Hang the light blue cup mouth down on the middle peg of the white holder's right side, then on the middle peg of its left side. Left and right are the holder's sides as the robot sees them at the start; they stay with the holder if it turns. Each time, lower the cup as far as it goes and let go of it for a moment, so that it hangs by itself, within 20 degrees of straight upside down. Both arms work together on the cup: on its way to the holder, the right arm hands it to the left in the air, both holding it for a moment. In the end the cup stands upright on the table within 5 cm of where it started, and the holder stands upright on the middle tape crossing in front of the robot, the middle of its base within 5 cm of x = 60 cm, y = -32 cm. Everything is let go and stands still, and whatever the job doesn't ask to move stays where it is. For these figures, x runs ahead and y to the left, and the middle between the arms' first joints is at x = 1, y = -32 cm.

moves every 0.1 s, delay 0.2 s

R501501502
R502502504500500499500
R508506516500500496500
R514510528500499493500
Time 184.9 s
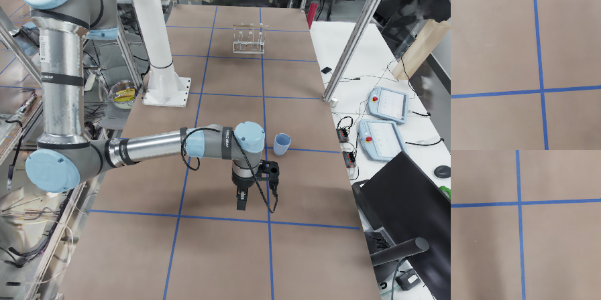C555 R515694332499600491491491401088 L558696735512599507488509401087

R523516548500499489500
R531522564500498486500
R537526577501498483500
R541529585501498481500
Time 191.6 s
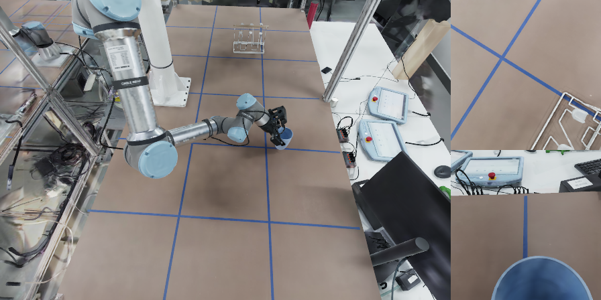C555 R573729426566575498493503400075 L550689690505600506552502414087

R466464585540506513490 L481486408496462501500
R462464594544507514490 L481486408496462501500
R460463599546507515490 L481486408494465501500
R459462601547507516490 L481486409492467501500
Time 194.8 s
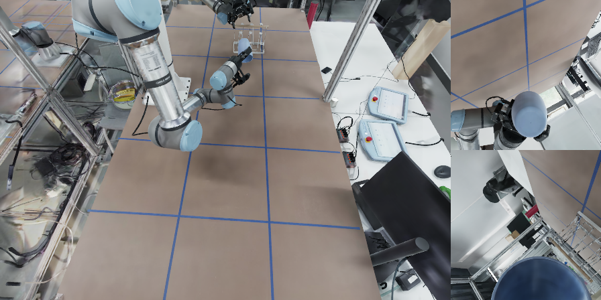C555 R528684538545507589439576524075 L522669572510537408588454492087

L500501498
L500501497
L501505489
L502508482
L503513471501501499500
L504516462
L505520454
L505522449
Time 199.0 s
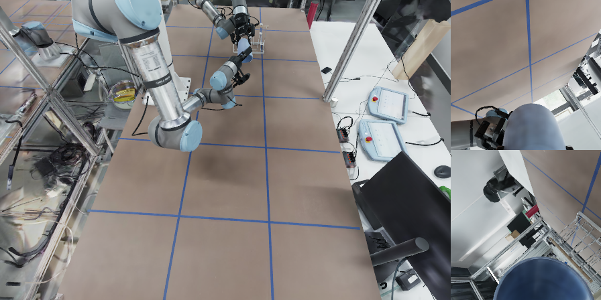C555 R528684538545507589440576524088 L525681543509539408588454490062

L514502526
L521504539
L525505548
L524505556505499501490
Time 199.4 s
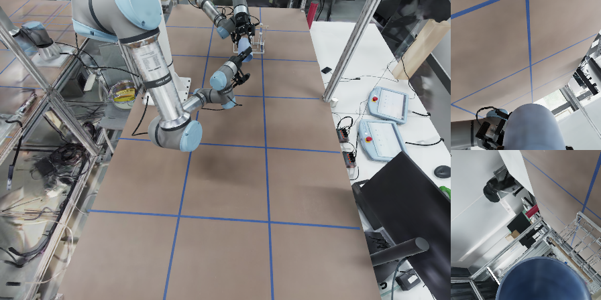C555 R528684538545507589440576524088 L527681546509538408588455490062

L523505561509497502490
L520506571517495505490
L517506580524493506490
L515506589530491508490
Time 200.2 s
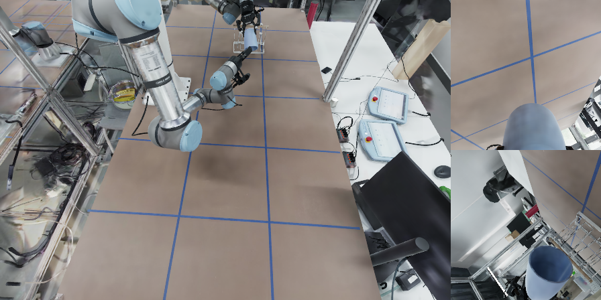C555 R528684538545507589440576524088 L536685579512562422592464486062

L511506607538489512490
L511505608538489512490
L510505608538488512490
L509505607537489511490
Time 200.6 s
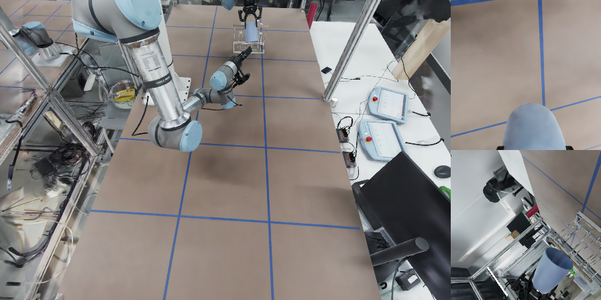C555 R528684538545507589440576524088 L539687604511584447596478485062

L509505605537489511490
L507504594533490510490
L506502582529492509490
L504501560521494507490
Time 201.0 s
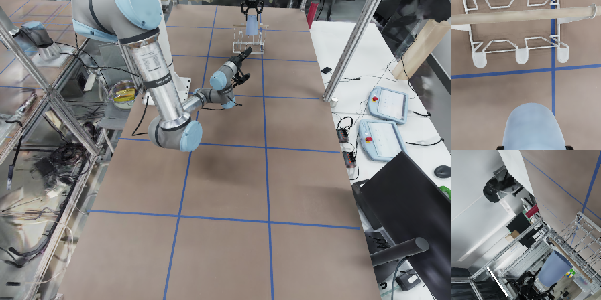C555 R528684538545507589440576524088 L542689629506597477599491490062

L503500542515496505490
L502499525509497502490
L502499514505499501490
L502499507
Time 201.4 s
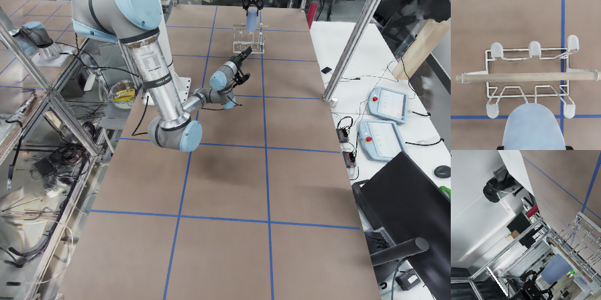C555 R528684538545507589440576524088 L543690645500600497600499494062

L501499504
L501499502
L501499501
hold
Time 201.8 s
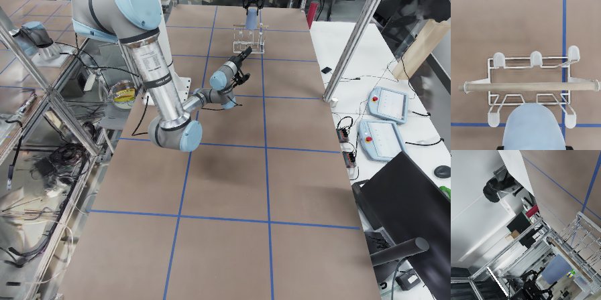C555 R528684538545507589440576524088 L543690647500600500600500495062

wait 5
L500502500
L500504500
L500515500
L500525500
L499541501500499500490
L499553500
L499561500499498501490
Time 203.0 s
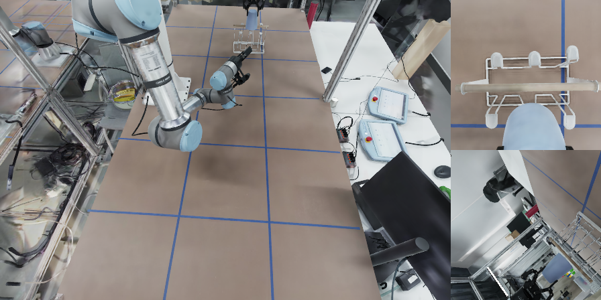C555 R528684538545507589440576524088 L544692647500600500600500495062

L499567500
L499566500
L499565501
L499555501
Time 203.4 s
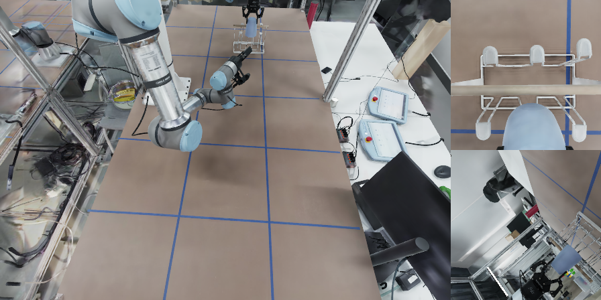C555 R528684538545507589440576524088 L544705647500600499600500496062

L498546501
L498535501
L498527501
L498520501
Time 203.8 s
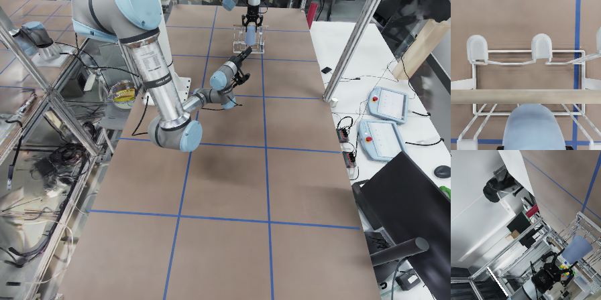C555 R528684538545507589440576524088 L544718647500600499600500496062

L499514501
L499509501
L499506501
L499504501
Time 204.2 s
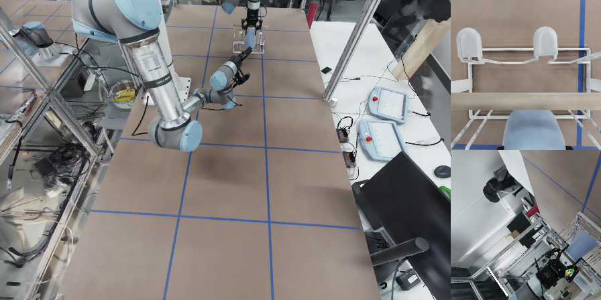C555 R528684538545507589440576524088 L544723647500600499600500496062

L499503501
L499502501
L499502501
hold
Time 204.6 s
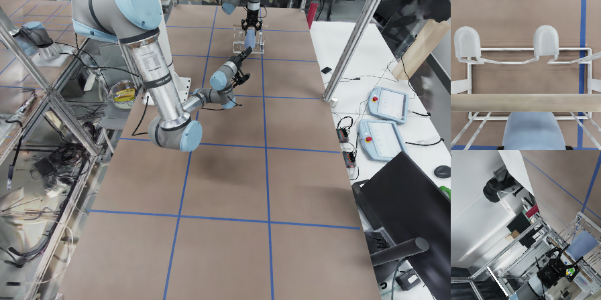C555 R528684538545507589440576524088 L544724647500600499600500497062

hold
hold
hold
L500499500500500500516
L500499500500500500516
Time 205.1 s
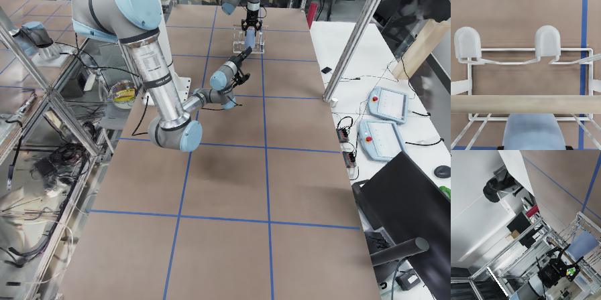C555 R528684538545507589440576524088 L543725647499600499600500497062

L500499500500500500516
L500499500500500500516
L500499500500500500513
hold
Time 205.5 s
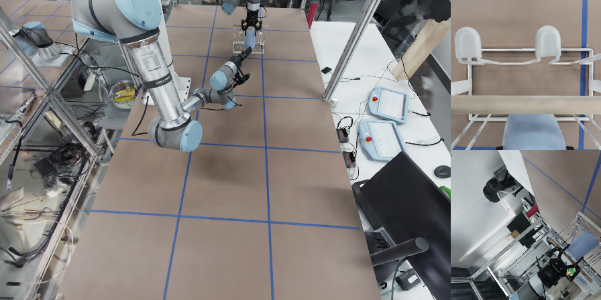C555 R528684538545507589440576524088 L543725647499600499600501497071

hold
hold
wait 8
L500500500500500500460
L500500500500500500460
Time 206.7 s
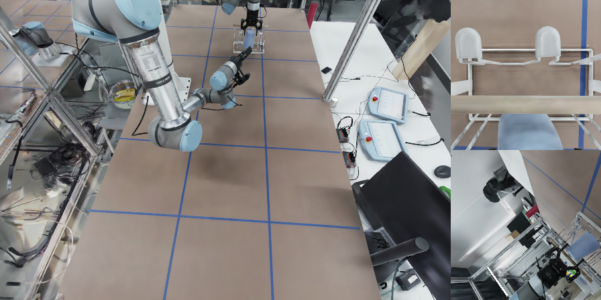C555 R528684538545507589440576524088 L543724647499600499600501497078

L500500500500500500460
hold
L500500500500500500460
L500500500500500500460
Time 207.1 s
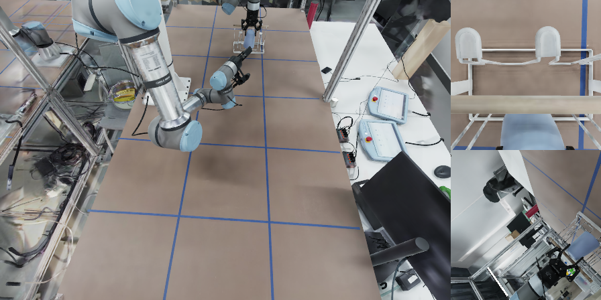C555 R528684538545507589440576524088 L543724647499600499600501497062

L500497500500500500460
L500494500500500500460
L499479499
L499465499
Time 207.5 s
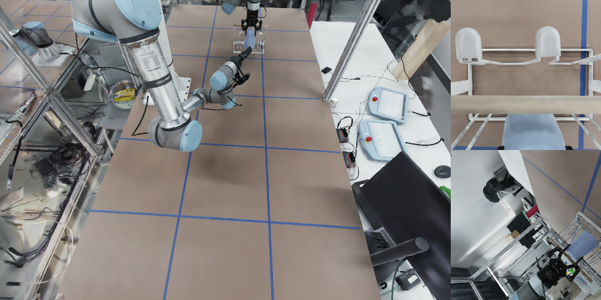C555 R528684538545507589440576524088 L543724647499600499600501497061

L498448499
L498435499
L497426499
L497421499
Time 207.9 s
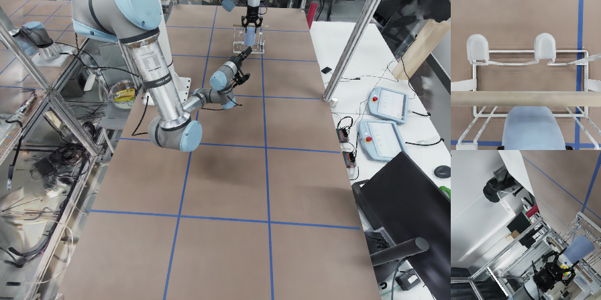C555 R528684538545507589440576524088 L543717647499600499600501497061

L498427506
L499434514
L502452531
L505467546499500501490
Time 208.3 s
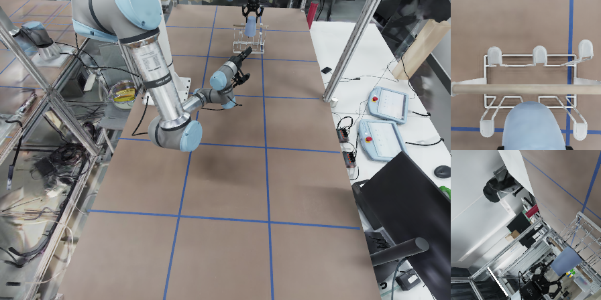C555 R528684538545507589440576524088 L543699647499600499600501497061

L508481560
L509490571499500502490
L509496570499500503490
L508498567
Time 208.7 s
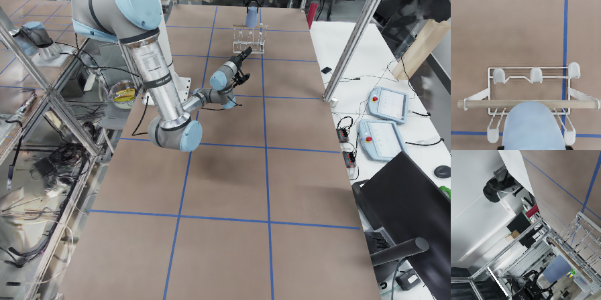C555 R528684538545507589440576524088 L544690657499600499600501496061

L506500551
L504500538
L502500523
L501501514
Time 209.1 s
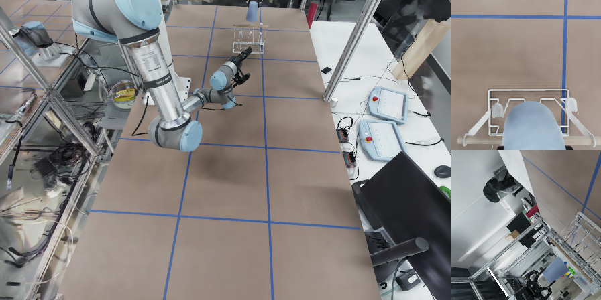C555 R528684538545507589440576524088 L546689672497600498600503496061

L500501507
L500501504
L500501503
hold
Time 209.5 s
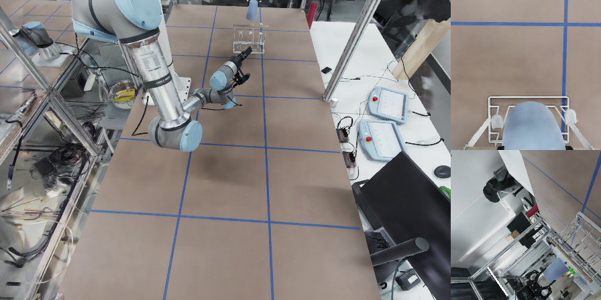C555 R528684538545507589440576524088 L546689676497600498600503496061

hold
hold
hold
hold
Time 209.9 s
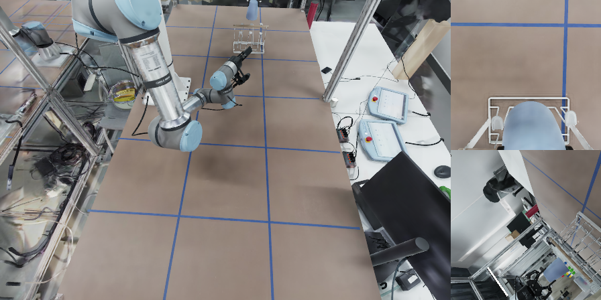C555 R528684538545507589440576524088 L546689677497600498600503496061

hold
L500501499
L500503499
L500514498
L500525498500499499490
L500540497500499498490
L500552496
L500560496500500497490
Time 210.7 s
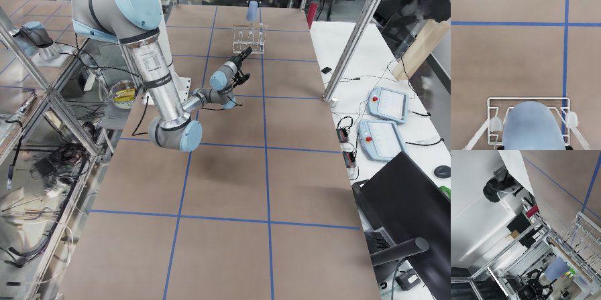C555 R528684538545507589440576524088 L547692677497600498600503497061

L499565495500500497490
L499565496500500497490
L499563496500500497490
L499553496
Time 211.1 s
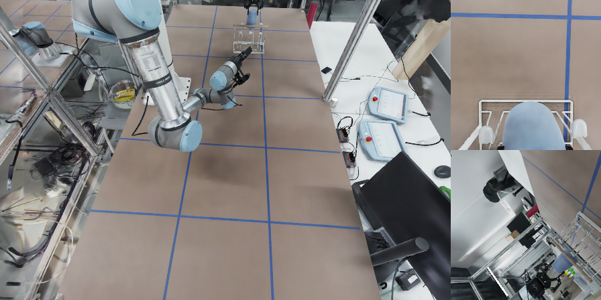C555 R528684538545507589440576524088 L547705676499600498600501497061

L499544497
L499533497
L499526498
L500518498
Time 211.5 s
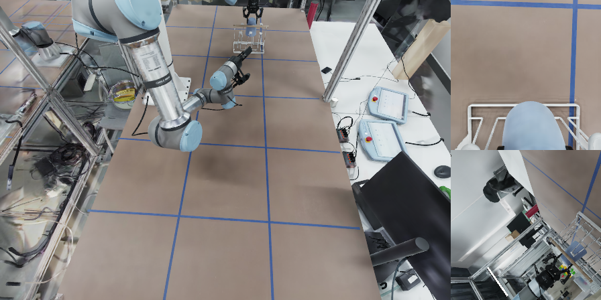C555 R528684538545507589440576524088 L547718675501600498600499497061

L500513499
L500508499
L500505499
L500503499
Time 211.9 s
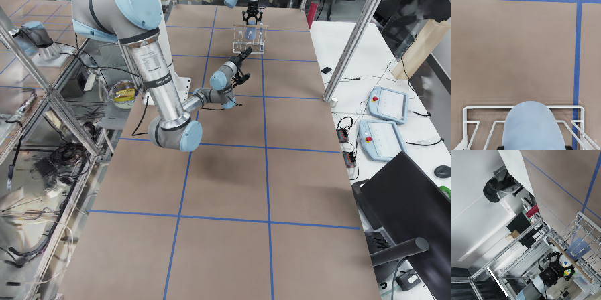C555 R528684538545507589440576524088 L547723675502600498600498497061

hold
hold
hold
hold
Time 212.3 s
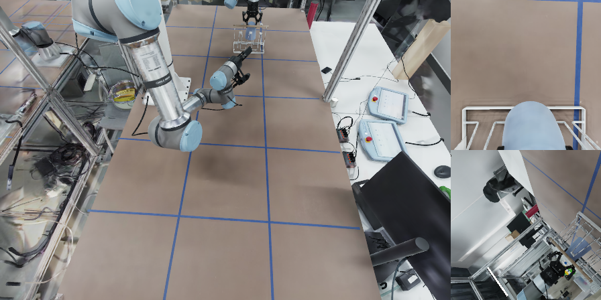C555 R528684538545507589440576524088 L547724675502600498600498497061

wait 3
L500499500500500499516
L500499500500500499516
L500499500500500499516
L499499500500500500516
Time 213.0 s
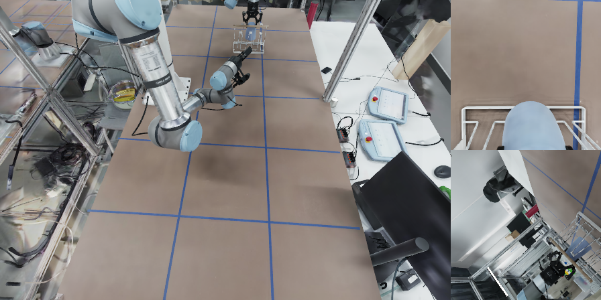C555 R528684538545507589440576524088 L547724675502600498600498497061

L499500501500500500513
hold
hold
hold
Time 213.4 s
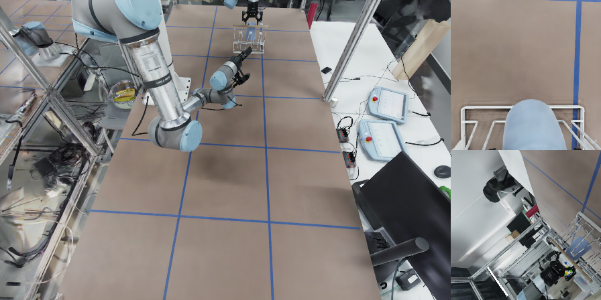C555 R528684538545507589440576524088 L547724675502600498600498497077

hold
hold
hold
hold
